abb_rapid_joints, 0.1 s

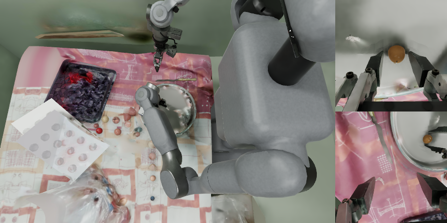R joints -133 -1 69 118 -41 34 -39, 299 -316 141, 8 21 -97, 23 95 22, 66. L joints 23 -85 46 -80 -150 -34 -74, 296 -167 16, -16 -27 -95, 87 -50 0, 38. Camera 261 208 1064, 0 -29 -96, -100 1 0
T_ROB_R: MoveAbsJ [-132.6,-1.4,69.4,117.7,-40.8,33.8,-39.2], vmax, fine, tool0;
T_ROB_R: g_MoveTo 66.3;
T_ROB_L: MoveAbsJ [23.0,-85.1,46.3,-79.6,-149.5,-33.7,-73.8], vmax, fine, tool0;
T_ROB_L: g_MoveTo 38.5;

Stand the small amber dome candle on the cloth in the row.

T_ROB_R: g_MoveTo 67.4;
T_ROB_L: g_MoveTo 0.0;
